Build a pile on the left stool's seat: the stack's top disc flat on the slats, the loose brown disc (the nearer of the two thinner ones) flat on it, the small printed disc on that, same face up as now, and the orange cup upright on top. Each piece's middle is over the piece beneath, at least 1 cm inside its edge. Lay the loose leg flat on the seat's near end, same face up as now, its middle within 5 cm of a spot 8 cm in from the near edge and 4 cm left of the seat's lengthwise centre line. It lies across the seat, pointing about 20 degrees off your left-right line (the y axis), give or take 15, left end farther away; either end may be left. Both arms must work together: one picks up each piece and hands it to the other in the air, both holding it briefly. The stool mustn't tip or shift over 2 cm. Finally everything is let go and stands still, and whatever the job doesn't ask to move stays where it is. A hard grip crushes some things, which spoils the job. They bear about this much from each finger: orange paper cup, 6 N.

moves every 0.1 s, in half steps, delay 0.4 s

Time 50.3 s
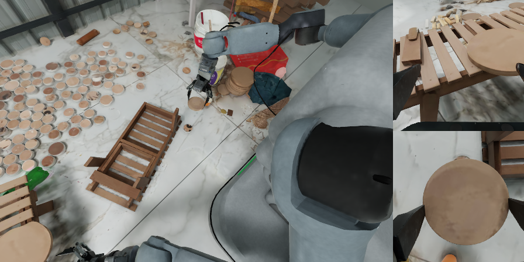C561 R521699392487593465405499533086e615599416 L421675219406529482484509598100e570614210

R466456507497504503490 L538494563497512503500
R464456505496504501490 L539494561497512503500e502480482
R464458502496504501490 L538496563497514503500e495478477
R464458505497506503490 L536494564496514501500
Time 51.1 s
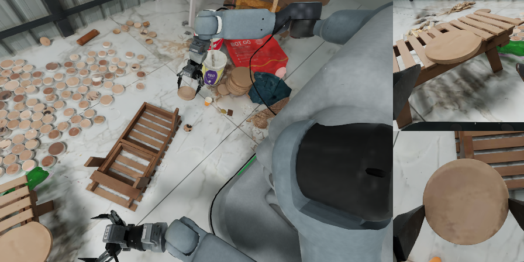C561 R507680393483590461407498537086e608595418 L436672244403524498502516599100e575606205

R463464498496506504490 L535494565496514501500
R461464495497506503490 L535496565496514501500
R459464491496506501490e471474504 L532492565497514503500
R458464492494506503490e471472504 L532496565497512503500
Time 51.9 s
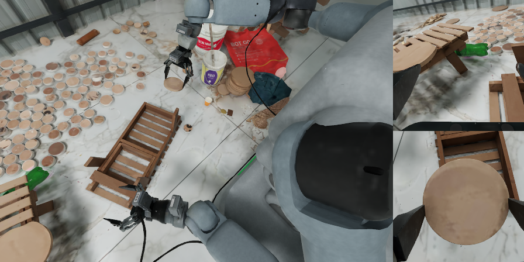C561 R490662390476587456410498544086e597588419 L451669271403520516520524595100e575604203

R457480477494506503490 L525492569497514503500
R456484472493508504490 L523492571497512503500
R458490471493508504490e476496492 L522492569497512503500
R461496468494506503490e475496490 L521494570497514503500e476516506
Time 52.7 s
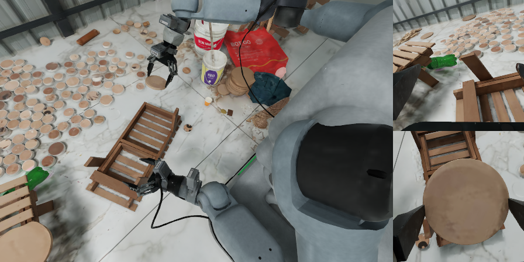C561 R473654379468581451415498552086e587587415 L461667298407518532536531588100e571608206

R471516459494506503490 L512492576497514503500
R472520458494506503490 L512492576497514503500
R475522458494506503490 L509494573497512503500
R477524456496506501490 L508494574497512503500
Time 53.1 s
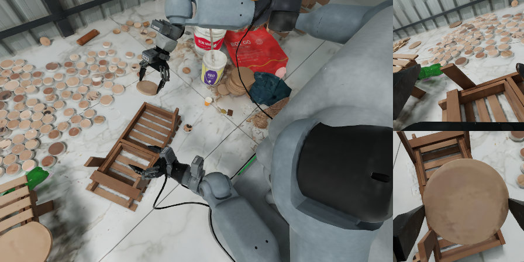C561 R466655372464579450417498556086e583589412 L464665310409518539542535584100e567612208

R479526459496506501490 L505494571497512503500e465526521
R483522464496504501490 L503494562497512503500e465522518
R490520477e492502494 L501496545499508501500
R491516481497502500490e493496498 L499498538499506501500
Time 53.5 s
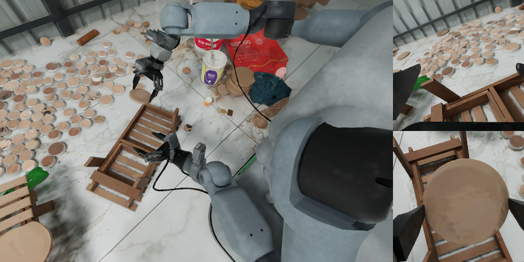C561 R460659362460576449420499560086e580594407 L467664327413517547550539578100e563618212

R492516485499502501490 L501498534497506500500
R492514485 L500498530497506500500
R495512486 L500496527
R496510490499502501490 L500496521501504501500
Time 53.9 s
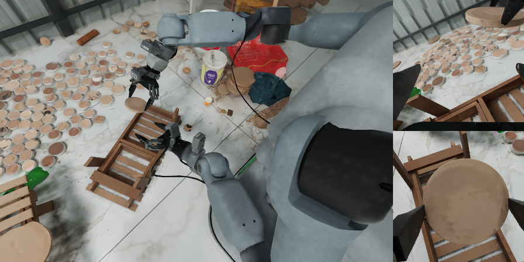C561 R457663356459575447421500562086e577596404 L467663337416517552554541574100e559622216

R497510494 L502500517e483504502
R499508493e498492504 L501500516499504501500
R496506490e496488504 L499498517
R497510494 L499498517
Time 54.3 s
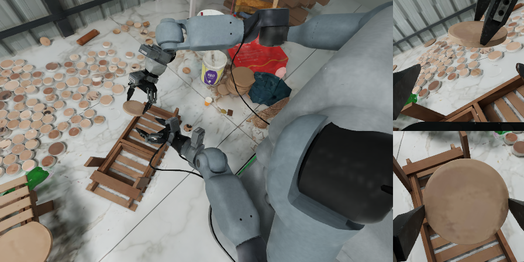C561 R455664353458574447422500563086e576596403 L467662341418517554556541572100e556623218

R497508494 L501500516500502500500
R499504499 L501500510
L501502504
hold
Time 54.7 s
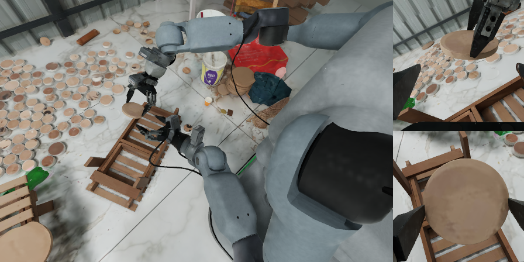C561 R455666352457574447422500563086e576596403 L467662344418517555556542571100e554624219

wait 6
L491500505
L484502509
L466504520
L456508523
L465502515
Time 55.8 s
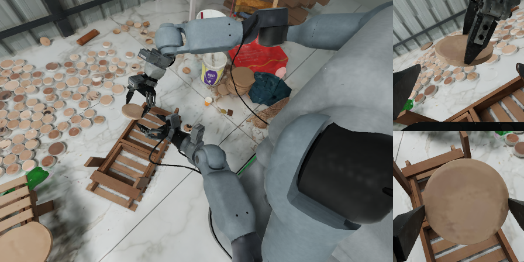C561 R455666351457573447422500563086e575596403 L467662345419517556557542570100e554625220

L474504510
L475506511
L473504511
L478504509
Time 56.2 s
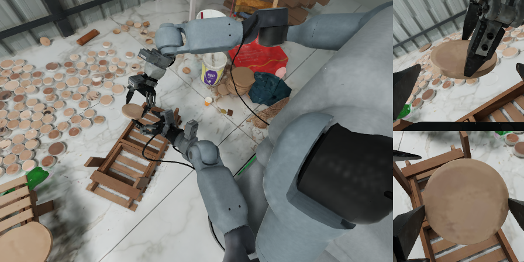C561 R455666351457573447422500563086e575596403 L461663350419517556557542570100e551628224

L486504505
L487504504
L486504505e483502505
L483504505e480502505
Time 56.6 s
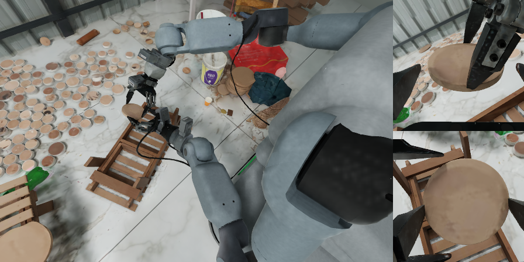C561 R455666351457573447422500563086e575596403 L457664352419517556557542570100e548630227

L486502505
L491502502
L494502503
L497502500499500499475
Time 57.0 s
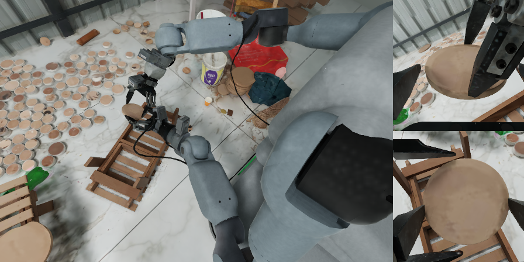C561 R455666351457573447422500563086e575596403 L454665354419517556557542570100e546630229

L499502499499500499475
L499500499500500500482
L499500499500500500489
L499500499500500500489
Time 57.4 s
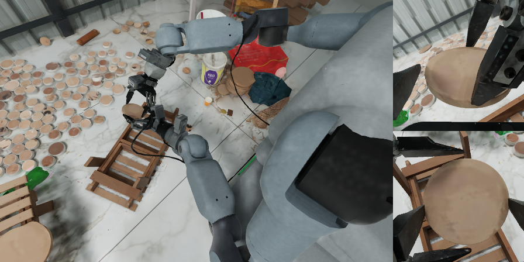C561 R455666351457573447422500563086e575596403 L452665355419517556557542570097e544631230

L499500499500500500489
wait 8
R500500500500502500516
R500500500500502500516 L500500500501498499490
R500498500500502500512
R500496503 L500500500503496500490
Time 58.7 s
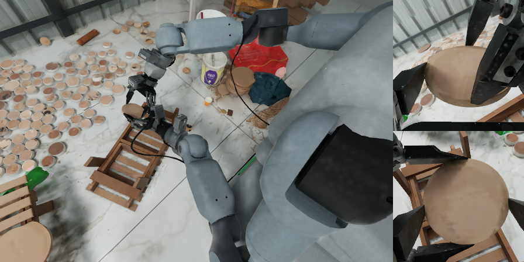C561 R455666351457573447422500563086e575596403 L452665355419517556557542570087e544631230

R508484512
R515474519501502499500e514476528 L501500501501496499490
R521458529e519466536 L500498500
R525452534 L499496499503496500490e494502505
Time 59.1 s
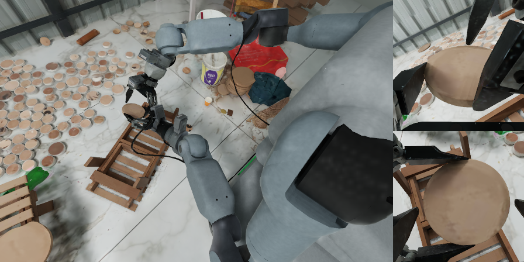C561 R455666351457574448423500563101e576595404 L452665354418517555557541571087e545631230

R531452537503502497469 L491500487503494500490
R531452537503502497469 L487506480
R531454537501502499478 L478510461503492500490
R535460541503504497495 L470514446504490499490
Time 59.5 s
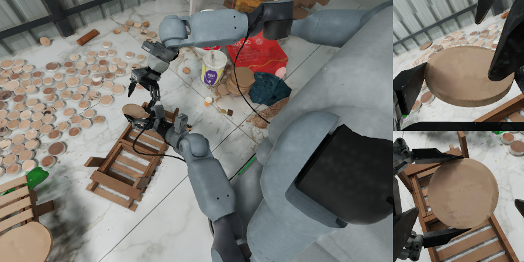C561 R459659357457574449423500564101e580591409 L452665354417517553555541573087e545631230

R540468542504506496500e539462535 L470518440504486496490
R543472539506506495500e539460535 L468516440506484497490
R550490541507506493500 L470514443507484499490
R552500537507508493500 L470518440506482497490
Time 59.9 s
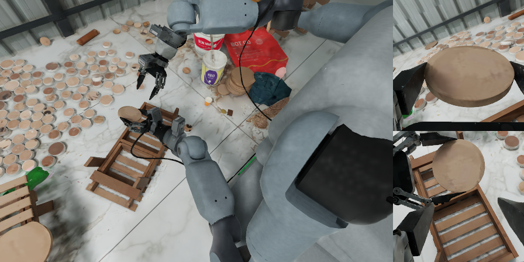C561 R465652365458576451425501566071e586587415 L449665349415515551553539576087e545631229

R554516530507508493500 L470518440507482496490
R553524522506506495500 L469516442507484496490
R554538518505506493500e539484516 L468516440506484497490e502498496
R552546515505506493500e535480514 L469514439506482497490
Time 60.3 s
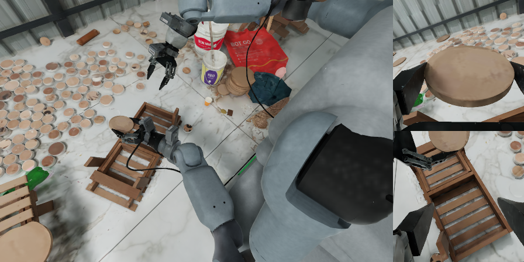C561 R474648374459580456428501570071e595581421 L442667338411514543545535582087e547630227

R547550514506504495500 L470516440506482497490
R545552508504504496500 L470516440509482498490
R544556504504504496500 L470518440507484496490
R541558501504504496500e521500502 L469516439506484497490
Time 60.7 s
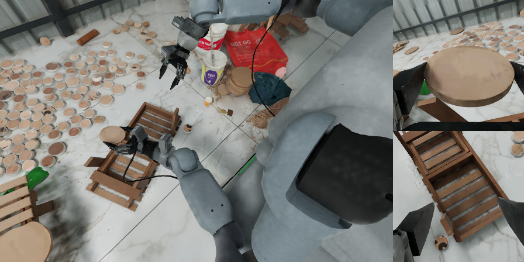C561 R486655380460584462433501574071e604580424 L435670325406513532535529589087e549629227

R540558499503504494500e515496505 L469514439506482497490
R540558502503504494500 L470518440507482496490
R537560499503504497500 L469514442509484498490e489500499
R538564495503502497500 L469514442507482499490e486500499
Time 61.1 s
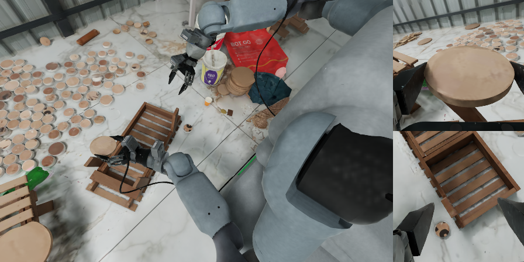C561 R494666382461586466435501576071e610581425 L428671314403513523525523594087e549630227

R536562492502502496500e506506497 L467512443506482497490
R533562495502504496500e501502499 L469514445507484496490
R533564500504504496500 L469512442507484499490
R533564497504504496500 L470514443507484499490
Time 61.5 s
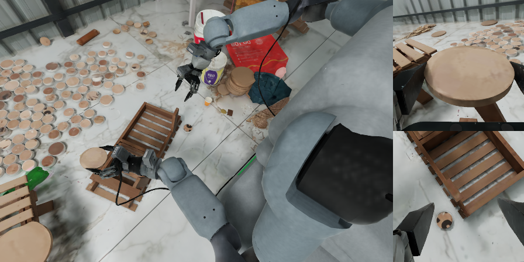C561 R501677383462587469437500578071e613582425 L423674304402513513516518597087e549630227

R533566495502504496500 L470516443507482496490
R530564494502504496500 L469514442507482496490
R529566496e495514494 L470512443507484499490
R527566491503502497500e492514494 L472514442507484499490
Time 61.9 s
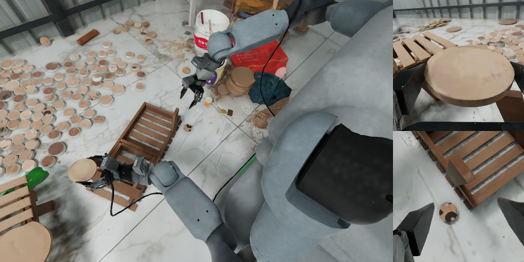C561 R507689382463589472439500579071e614584424 L416676292401514503505513599087e547630228

R529564496504502496500 L473516443507484496490
R524556494 L474512451506486497490e483502505
R517542495500502497500 L482510465504490499490e483500502
R514534498 L487510471504490499490
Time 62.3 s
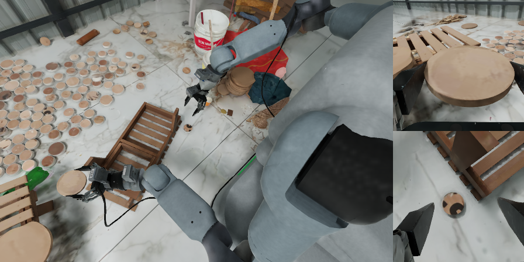C561 R513704381465590474441500581071e615589422 L409678280402516491492507599087e545631230

R510528496501502499500 L490510474503492497490
R511526498 L489508475501492499490
R510522496e489498499 L493508480501494499490
R506518497e487494501 L495508483503494497490
